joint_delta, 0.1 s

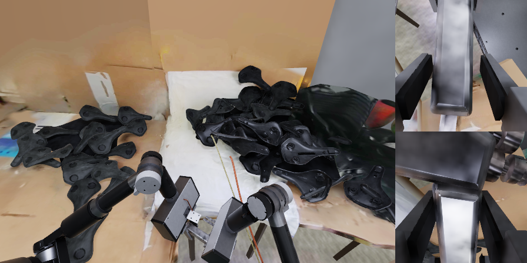R joints 110 -104 -112 -108 10 117 146, 382 -32 230, 13 31 -94, -91 42 1, 25. L joints -117 -94 152 -111 -40 108 33, 405 20 251, -14 -32 -94, -91 41 0, 34. Torso joints 568. Base. Camera 141 1 864, 78 1 -63, 1 -100 0

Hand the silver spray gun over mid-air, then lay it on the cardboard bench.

R500498499500501500500475 L500500500500502500500466 B500500500
